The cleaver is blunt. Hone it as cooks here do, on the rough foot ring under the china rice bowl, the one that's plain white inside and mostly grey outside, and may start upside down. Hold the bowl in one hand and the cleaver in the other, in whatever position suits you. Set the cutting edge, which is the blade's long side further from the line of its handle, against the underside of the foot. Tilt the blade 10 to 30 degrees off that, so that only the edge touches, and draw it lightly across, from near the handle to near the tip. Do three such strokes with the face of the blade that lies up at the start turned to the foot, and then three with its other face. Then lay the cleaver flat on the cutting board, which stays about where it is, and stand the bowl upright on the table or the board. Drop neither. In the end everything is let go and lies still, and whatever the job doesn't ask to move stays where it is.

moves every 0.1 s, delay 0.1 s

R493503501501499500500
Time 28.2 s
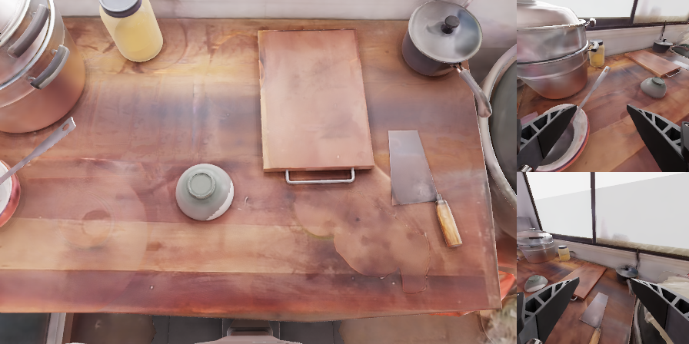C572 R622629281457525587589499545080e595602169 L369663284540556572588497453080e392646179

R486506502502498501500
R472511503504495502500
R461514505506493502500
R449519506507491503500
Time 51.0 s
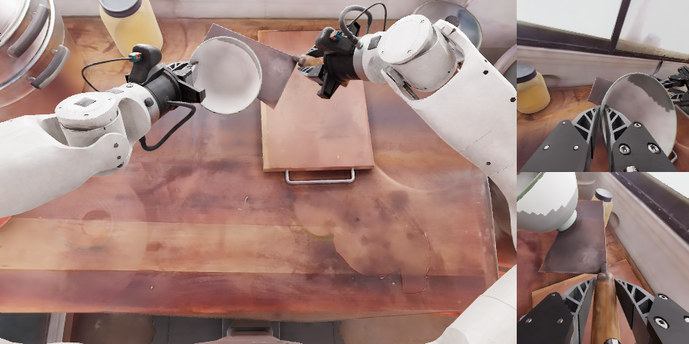C572 R525668359445572543539477589028e598618263 L470655352543549576590477464005e390590255

R534512482
R532511482
R529510484499500501490
R526509486
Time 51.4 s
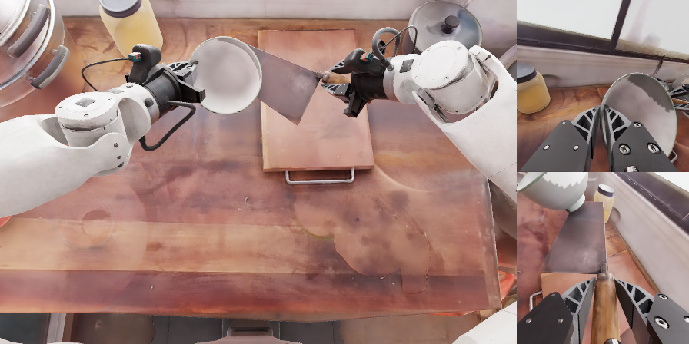C572 R537671351444571543539477589028e606619253 L470656352543549576590477464005e390590255

R520508489
R515507491500500501490
R505508499
R497510506
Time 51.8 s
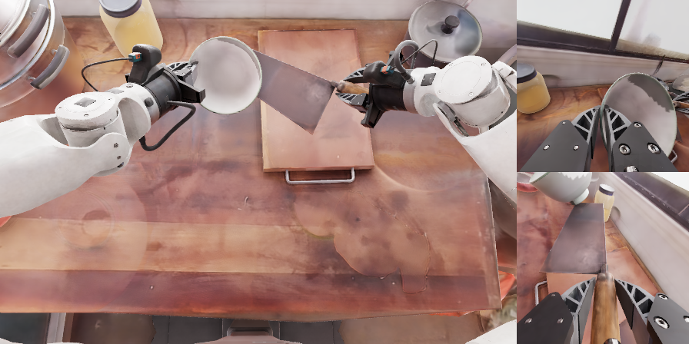C572 R543673348443570543539477589028e608620248 L470656352543549576590477464005e390590255

R476505518
R460499526
R445492531
R438487534
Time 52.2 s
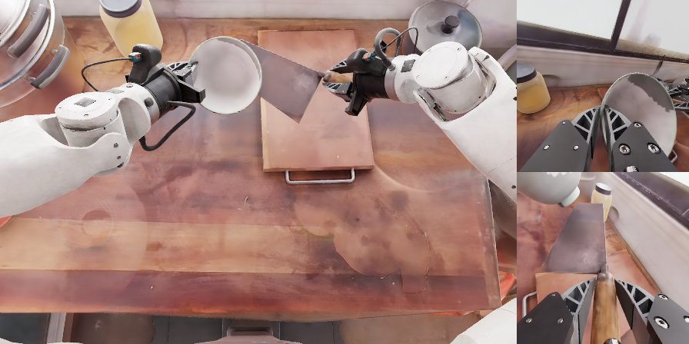C572 R535673356444570543540478589028e603620257 L470656352543549576590477464005e390590255

R438485532
R441486529
R458489519
R471491510
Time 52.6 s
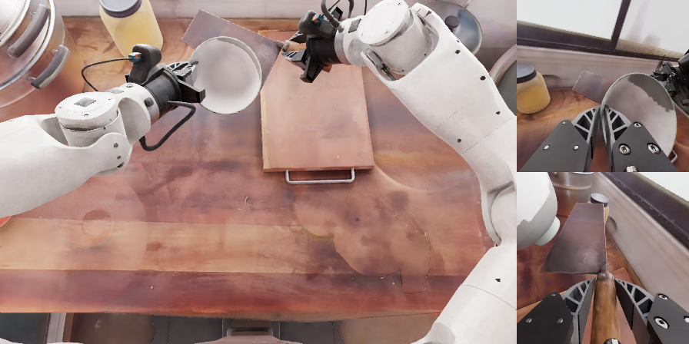C572 R514668370443570543540478589028e589619273 L470656352543549576590477464005e390590255

R488496505
R495499501
hold
hold
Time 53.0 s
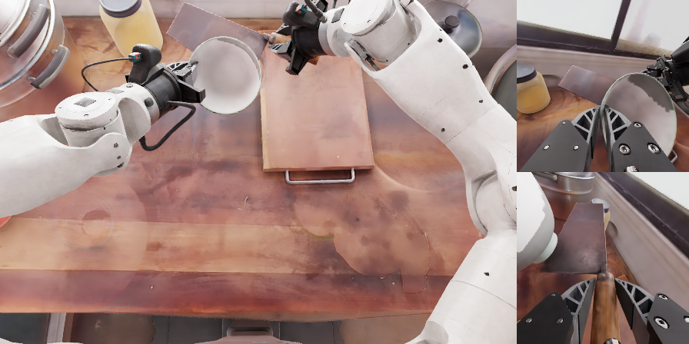C572 R509666372443570543539477589028e584618276 L470656352543549576590477464005e390590255

hold
R499496497499500502490
R498491495498500504490
R503495494498500503490
R508500495499500502490
R514503491
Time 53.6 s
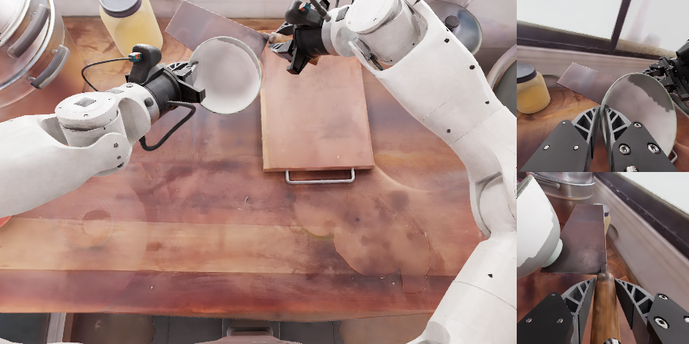C572 R509664370440569542540480589028e586618275 L470656352543549576590477464005e390590255

R519505487
R526507485500499501490
R530509484
R534511482499500501490
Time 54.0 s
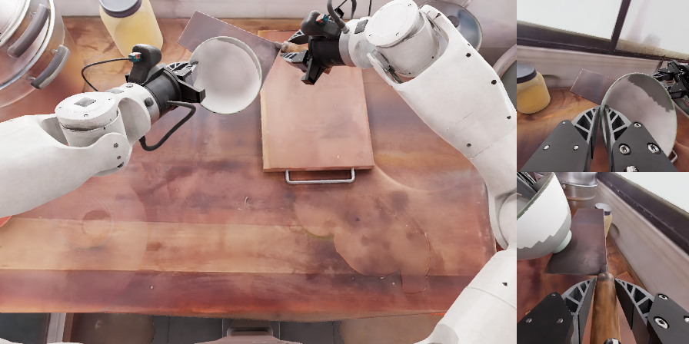C572 R516665365439567541539480590028e593619269 L470656352543549576590477464005e390590255

R534511481
R535511481
R535511481499500501490
R534511481
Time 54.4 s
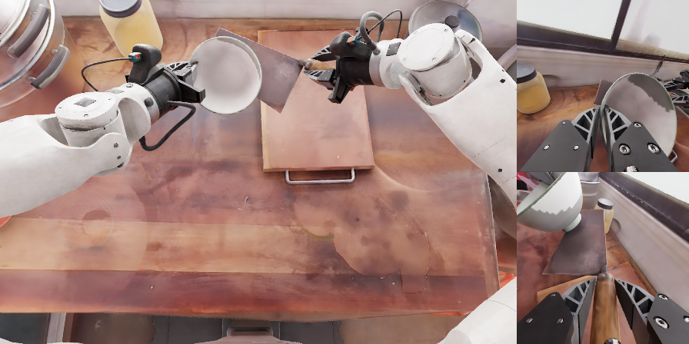C572 R528668357437566541539481590028e601620260 L470656352543549576590477464005e390590255

R532511482
R528509484500500501490
R526508486
R521508488
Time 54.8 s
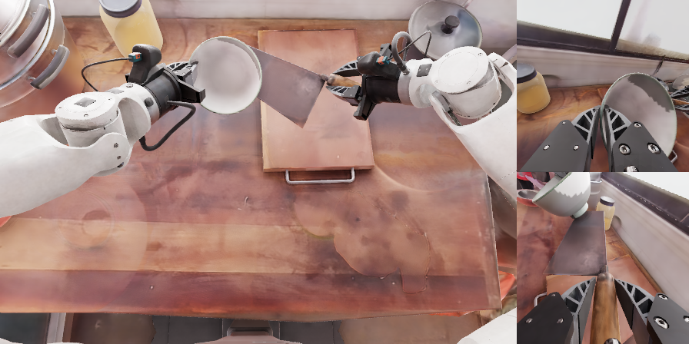C572 R539671350436565541538481590028e607621251 L470656352543549576590477464005e390590255

R515507490499500501490
R504508499
R497509507
R476504518
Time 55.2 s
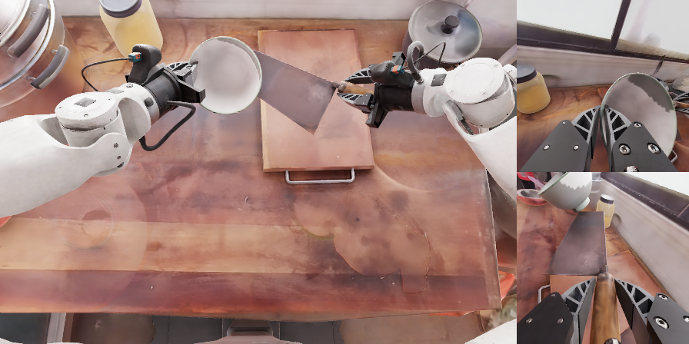C572 R543673348435565541539482590028e608621249 L470656352543549576590477464005e390590255

R460499526
R444491530
R438486534
R438484532
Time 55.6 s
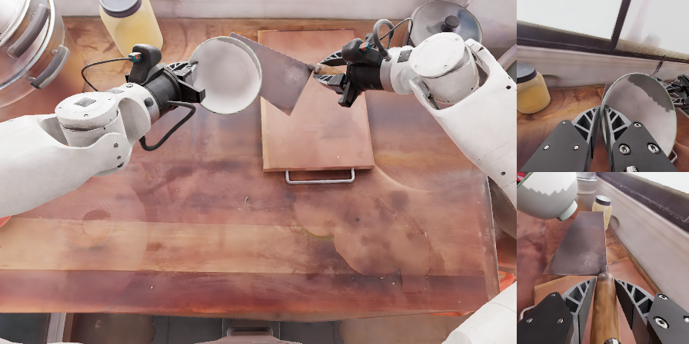C572 R529672360436565541540483590028e600622261 L470656352543549576590477464005e390590255

R442485528
R458488519
R471491510
R487496504
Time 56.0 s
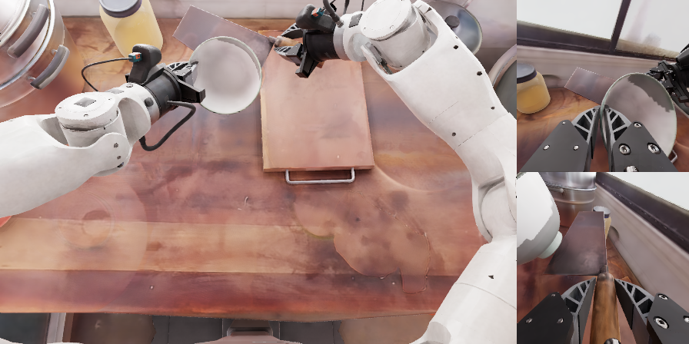C572 R510667371435565540539482591028e587621274 L470656352543549576590477464005e390590255

R495498501
hold
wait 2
R500495498500500502490
R500491496499500504490
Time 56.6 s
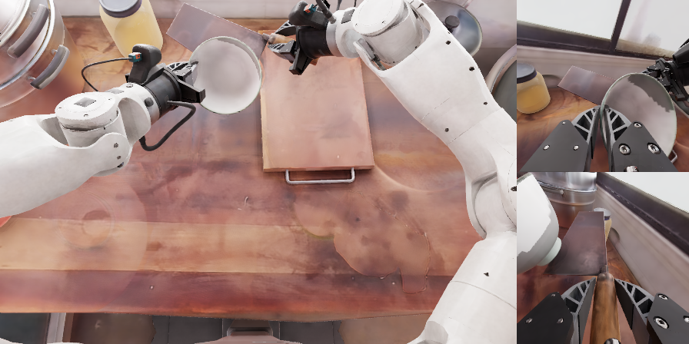C572 R508666371435564540538482591028e585620275 L470656352543549576590477464005e390590255

R504495495499500503490
R507501495
R513504490499499502490
R519506487
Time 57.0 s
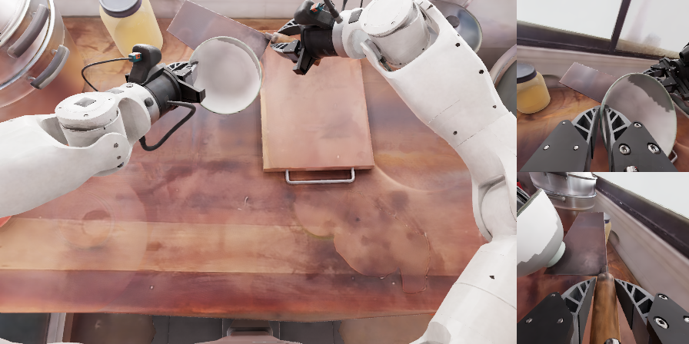C572 R510664370433562540539484591028e588621273 L470656352543549576590477464005e390590255

R526508484
R530508483500499501490
R533510481
R534512480
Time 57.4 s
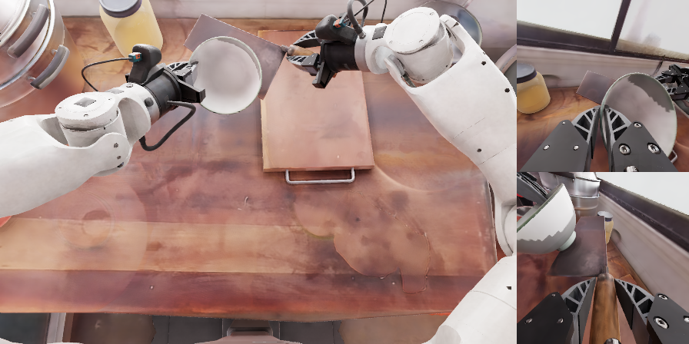C572 R519666363431561539538484591028e595622266 L470656352543549576590477464005e390590255

R534512480499500501490
R534511480
R534511481
R532511482
